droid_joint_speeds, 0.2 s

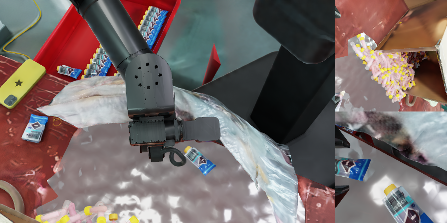R joints -76 -20 108 -102 6 27 88, 337 -52 31, -17 -29 -94, 50 80 -34, 56. L joints 30 24 67 -155 2 78 -86, 259 424 255, 75 -32 -57, -39 -92 1, 105. Camera 528 246 802, -30 -39 -87, -79 61 0

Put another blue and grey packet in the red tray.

[0.03, -0.14, -0.03, -0.18, 0.02, 0.15, -0.18, 0.47, 0.00, 0.00, 0.00, 0.00, 0.00, 0.00, 0.00, 0.00]
